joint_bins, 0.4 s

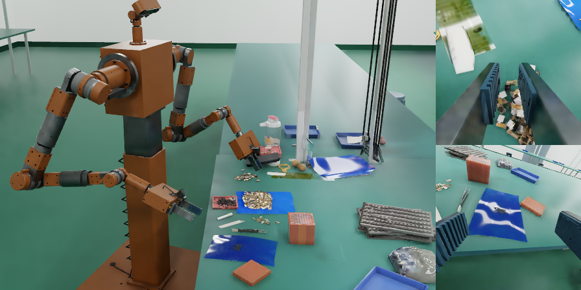R joints 69 -71 -85 -119 12 29 -9, 385 -379 116, 93 1 -36, 12 -95 28, 88. L joints -81 -99 123 -125 22 87 -12, 438 233 52, 57 -11 -81, -18 -98 1, 18. Camera 943 -1679 875, -32 88 -34, 94 34 0

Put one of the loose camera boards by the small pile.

128 128 128 128 128 128 128 255 130 129 127 130 128 123 127 52
